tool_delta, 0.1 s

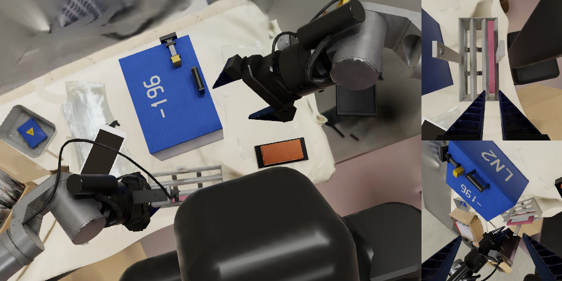R 48 826 219, -59 81 -2, 72 51 -48, 99. L -123 1020 29, 48 88 6, 11 0 -99, 23. Camera 1110, 0 99 17, 100 0 0

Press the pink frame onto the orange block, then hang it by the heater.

R500500500500500500499 L496501517500499500499
